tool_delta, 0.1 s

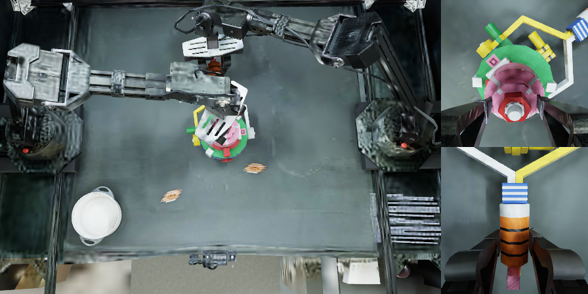R -14 928 435, 3 98 -21, -99 0 -14, 32. L 11 857 257, 0 100 0, 55 0 84, 51. Camera 990, 0 97 24, 100 0 0

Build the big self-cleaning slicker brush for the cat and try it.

R501501498500500499468 L499501489498498500459
